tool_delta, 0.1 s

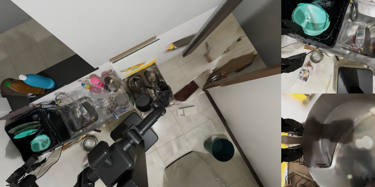R 226 1497 278, -21 86 46, -91 1 -42, 23. L -862 1135 -455, -2 99 11, 73 9 -68, 39. Camera 1480, 0 100 9, 100 0 0

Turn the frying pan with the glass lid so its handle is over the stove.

R500505501497500496477 L500500500500500500501
